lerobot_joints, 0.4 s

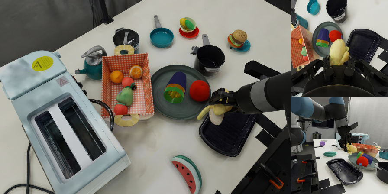R joints -216 -98 138 -148 -77 23, 443 -92 145, 37 0 -93, -78 -54 -31, 56. Camera 410 249 677, 35 -30 -89, -65 -76 0
{"j1.pos": -216.4, "j2.pos": -97.6, "j3.pos": 137.7, "j4.pos": -147.6, "j5.pos": -77.2, "j6.pos": 22.8, "grip.pos": 66}

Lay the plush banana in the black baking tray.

{"j1.pos": -226.0, "j2.pos": -102.7, "j3.pos": 143.8, "j4.pos": -145.7, "j5.pos": -72.9, "j6.pos": 8.9, "grip.pos": 20}
